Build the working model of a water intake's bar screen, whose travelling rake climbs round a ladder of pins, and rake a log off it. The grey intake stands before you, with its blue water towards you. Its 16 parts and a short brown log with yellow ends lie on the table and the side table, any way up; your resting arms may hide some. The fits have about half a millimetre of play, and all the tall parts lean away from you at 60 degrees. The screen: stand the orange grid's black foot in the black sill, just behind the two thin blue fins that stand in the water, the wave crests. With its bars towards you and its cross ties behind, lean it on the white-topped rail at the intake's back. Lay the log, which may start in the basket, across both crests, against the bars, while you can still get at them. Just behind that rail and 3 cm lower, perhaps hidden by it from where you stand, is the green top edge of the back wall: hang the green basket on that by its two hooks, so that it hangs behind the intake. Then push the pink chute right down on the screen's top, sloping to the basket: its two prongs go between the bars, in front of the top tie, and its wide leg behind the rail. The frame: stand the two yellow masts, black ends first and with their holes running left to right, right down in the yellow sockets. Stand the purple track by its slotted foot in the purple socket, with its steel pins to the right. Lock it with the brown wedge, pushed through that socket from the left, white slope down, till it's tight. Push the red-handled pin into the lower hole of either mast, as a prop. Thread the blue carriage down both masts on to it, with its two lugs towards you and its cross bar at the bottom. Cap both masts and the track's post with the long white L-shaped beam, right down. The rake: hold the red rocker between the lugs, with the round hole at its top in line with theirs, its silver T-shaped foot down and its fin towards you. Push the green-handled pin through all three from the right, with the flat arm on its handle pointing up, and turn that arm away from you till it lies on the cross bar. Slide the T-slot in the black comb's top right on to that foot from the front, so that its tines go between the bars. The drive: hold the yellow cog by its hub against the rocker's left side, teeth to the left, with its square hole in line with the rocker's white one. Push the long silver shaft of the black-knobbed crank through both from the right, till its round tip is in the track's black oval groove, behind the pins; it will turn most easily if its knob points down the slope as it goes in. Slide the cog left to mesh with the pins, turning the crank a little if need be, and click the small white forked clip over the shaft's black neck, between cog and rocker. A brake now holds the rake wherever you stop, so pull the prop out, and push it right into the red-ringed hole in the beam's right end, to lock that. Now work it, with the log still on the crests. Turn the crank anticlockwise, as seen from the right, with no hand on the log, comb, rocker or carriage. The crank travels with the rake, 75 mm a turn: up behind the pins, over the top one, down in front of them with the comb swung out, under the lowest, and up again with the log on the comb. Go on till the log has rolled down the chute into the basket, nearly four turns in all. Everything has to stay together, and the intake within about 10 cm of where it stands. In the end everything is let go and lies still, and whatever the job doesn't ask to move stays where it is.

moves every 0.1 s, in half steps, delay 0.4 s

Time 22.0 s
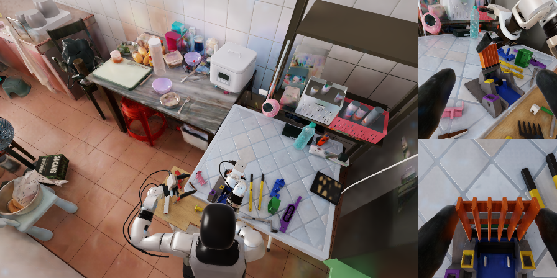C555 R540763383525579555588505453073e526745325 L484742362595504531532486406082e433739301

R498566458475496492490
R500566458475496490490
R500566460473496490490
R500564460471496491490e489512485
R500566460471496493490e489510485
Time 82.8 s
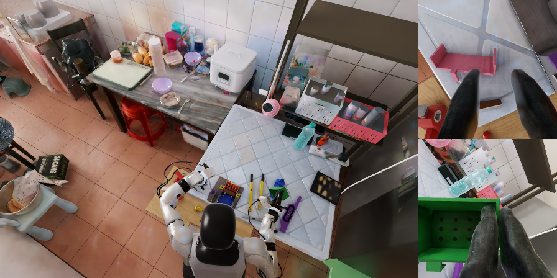C555 R595758362548483586539416462003e566762276 L497781381528592526554507416030e460732338

R481534558498520542498
R481532556498520542498
R477532554498520544498
R471530553496520545498
R469526551494518545498
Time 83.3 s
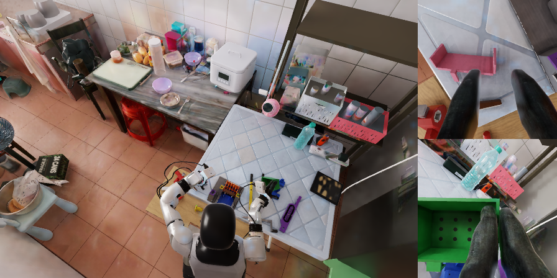C555 R591764377565496576555433450003e556766297 L497781381528592526554507416030e460732338

R464524550492516543498
R460522548492514543498
R456520546490514545498
R454518546490512545498
R447520537488506545498
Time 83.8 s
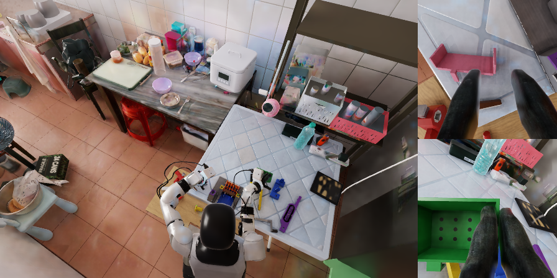C555 R587768387574517565564451440003e548761313 L497781381528592526554507416030e460732338

R442522528488502545498
R439518510486494543498
R433516496486484542498
R429510489488478541498
R427502491490476541498
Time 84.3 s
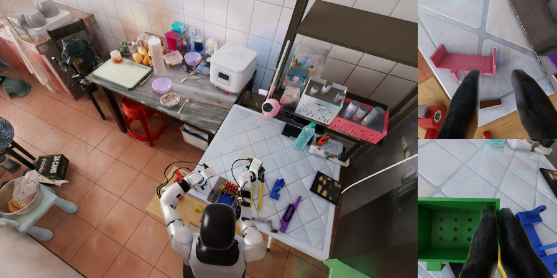C555 R579773396571548552569471434003e543748328 L497781381528592526554507416030e460732338

R429502489490476539498
R431500490491476535498
R440494500494478527498
R450496501498482520498
R456494502501486516498
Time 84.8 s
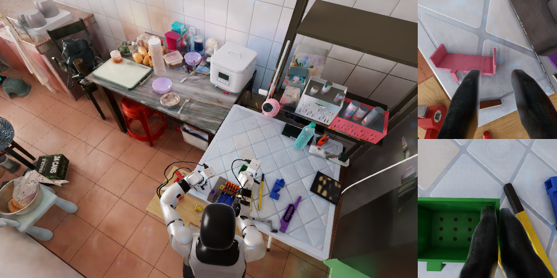C555 R569780392548574548580486441003e541746329 L497781381528592526554507416030e460732338

R464492505503488512498
R464492505503488510498
R466494505503488508498
R469492507503488508498
R467492507503488508498
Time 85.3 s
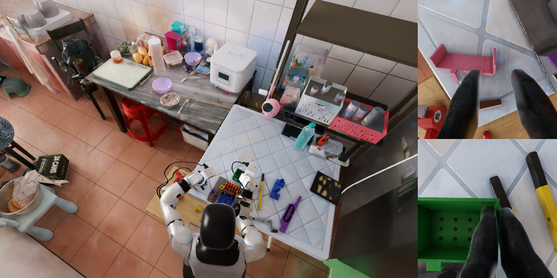C555 R561783388531584545585497448003e540746328 L497781381528592526554507416030e460732338

R467492507503488508498
R473488511505490506498
R477486512504492504498
R477484514506492503498
R479484516506492501498
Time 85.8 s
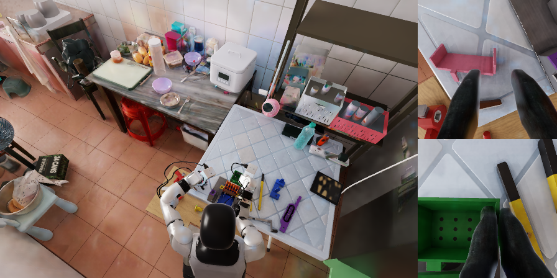C555 R558785386525586544587500450003e539747328 L497781381528592526554507416030e460732338

R479482516506492501498
R479482516506490501498
R483486512504492500498
R487490507502494500498
R494494505
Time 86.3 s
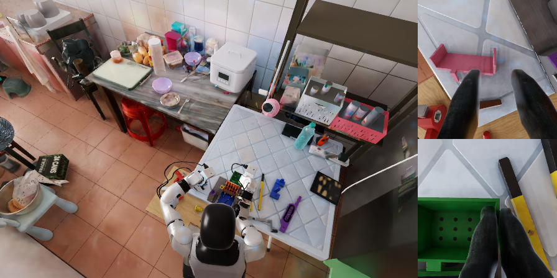C555 R557785386523587544587502451003e539747328 L497781381528592526554507416030e460732338

R496498502
hold
hold
hold
R498498496504500498498
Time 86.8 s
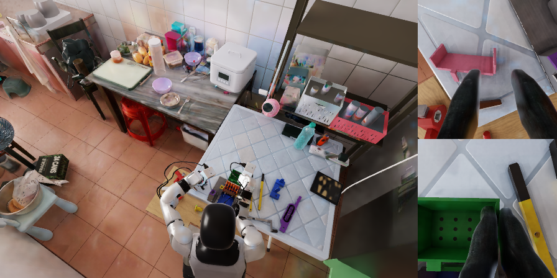C555 R555783387521586546589503454003e539747328 L497781381528592526554507416029e460732338

R495496492508500497498
R497496490508502497498
R499496492
R499500492
R501504490
R501504490
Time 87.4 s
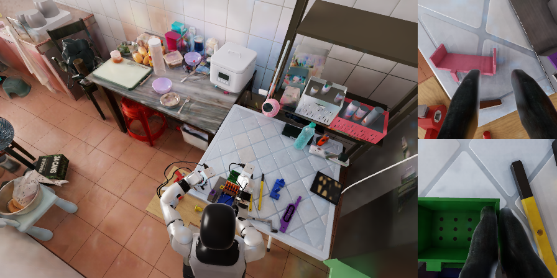C555 R554783387521585548589503455003e538748327 L497781381528592526554507416029e460732338

R503504492
R503504492
R503506494
R503508494
R506510495
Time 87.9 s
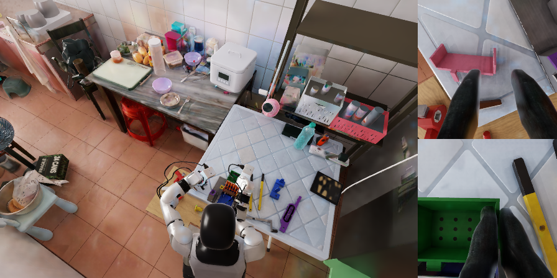C555 R552783386521584550589505455003e536750325 L497781381528592526554507416029e460732338

R506512495
R504514496
R504514496
R504514498
R504514498
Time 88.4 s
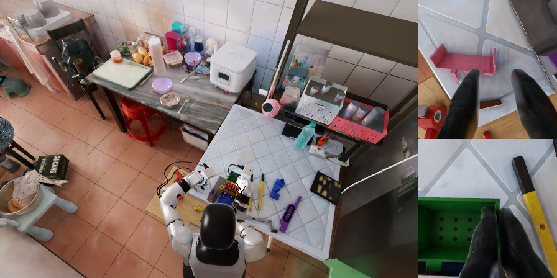C555 R552783385521584550589505454003e536750325 L497781381528592526554507416029e460732338

R504514498
R506510497
R506508495
R506506495
R506504495
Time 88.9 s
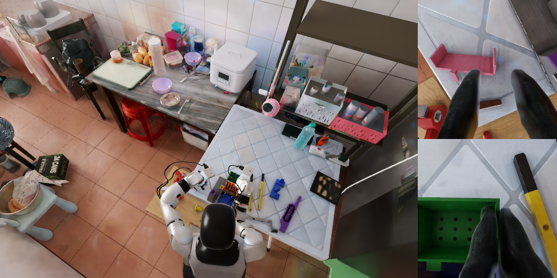C555 R552785385521584550589505454003e536751324 L497781381528592526554507416029e460732338

R506504495
R504504496
R504502498
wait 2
R502502498498500500514 L500514504502500502485
R502502498498500500514 L503528508502500502485
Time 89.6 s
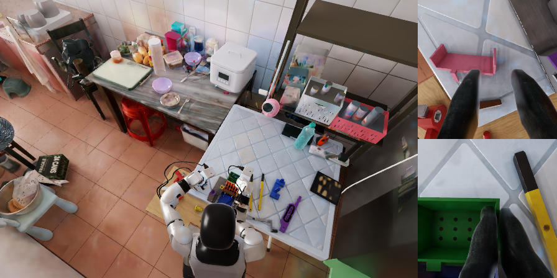C555 R552786385521584550589505454003e536751324 L497781381528592526554507416029e460732338

R497490492500500500510 L503536510502500502492
R495480488 L503534510
R494468482 L503528510
R494464480 L503524508
R490460479 L500520504
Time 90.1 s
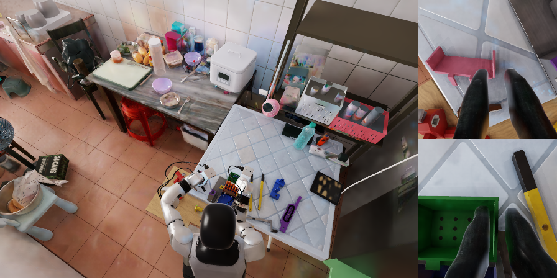C555 R552786385521584549589504455015e536751324 L498784381528592526554507416016e461733338

R490462481502502498500 L500516502
R495474484500500500500 L498510500
R512470503506498501523e547510506 L498506500
R522464520513494507523e561506512 L498506498
R533468527519490508512 L498506498500500500485
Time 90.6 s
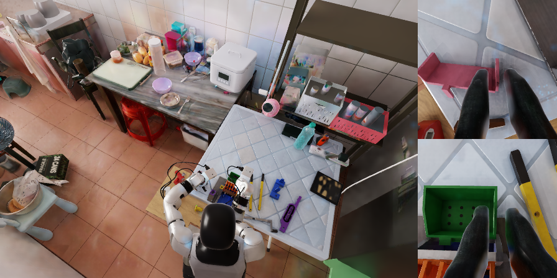C555 R551780381522584550589504454015e534751324 L499789383528592527554508416015e464735338

R543478526523490506500 L500504498500500500485
R544486520518494502500
R541500510518490500500
R548514501516486500500
R548514498514488499500
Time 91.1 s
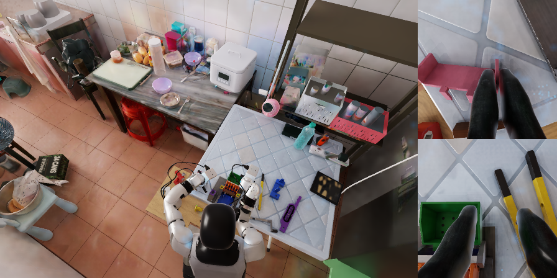C555 R559774382525580554588505453037e542752324 L499789383528592527554508416004e464736338

R534520497514482499500e578514451
R533534487512478499500e580512436
R529532487508482501500
R509534493506482503500 L500496498
R511534491504486502500 L500492498
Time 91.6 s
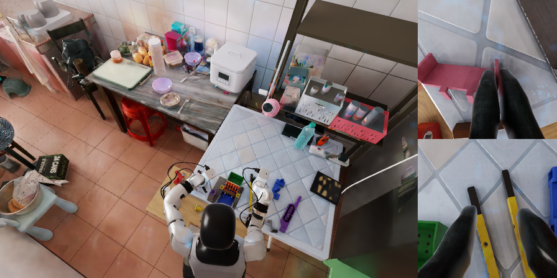C555 R573776382524574563591506459037e557756318 L499789383528592527554508416003e464736338

R521536486502490500500 L500488500
R521526492504492500500 L498486502
R520516494 L500486504
R518506498 L500480504
R514498501 L502474504
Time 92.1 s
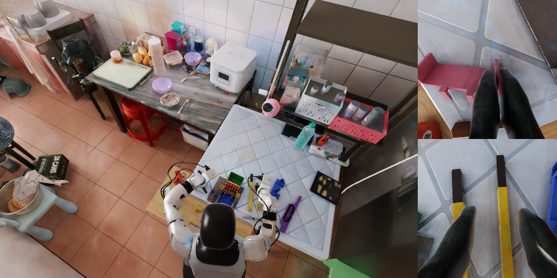C555 R577786378515572567596505473037e569758307 L499789383527592527554508416003e464736338

R516494500 L504472504
R516492500 L504472504
R516494499 L502474504
R516494499 L502474504
R514494501 L502478504
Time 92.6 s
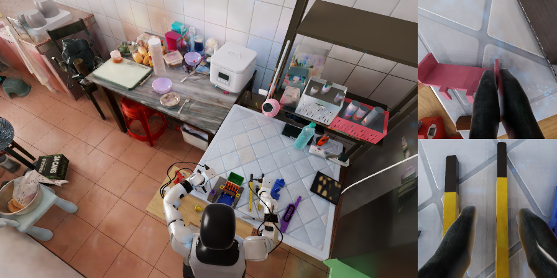C555 R578790377512572568597505477037e571758304 L498787383527593527554509416003e463735338

R510494501 L502484504
R506496501 L502488504
L502488504
L502490504
L502490504
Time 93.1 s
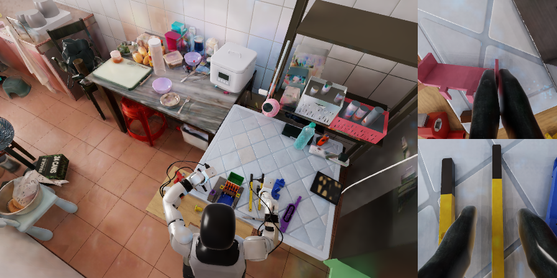C555 R579789376513571569597505476037e571758304 L498784383527593527554509416003e463733338

L502492504
L502494502
hold
hold
hold
